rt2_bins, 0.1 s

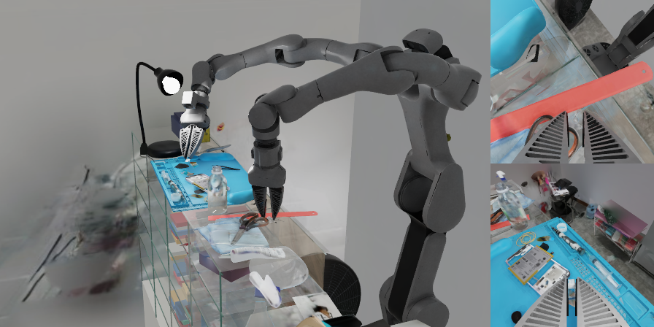R 660 -333 70, 39 63 -67, 80 -59 -10, 11. L 545 96 17, -12 -17 -98, -80 60 0, 22. Camera 1191 1560 768, -34 -87 -35, -93 36 0

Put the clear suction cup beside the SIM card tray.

0 119 136 127 125 127 141 243 127 128 126 128 129 128 209
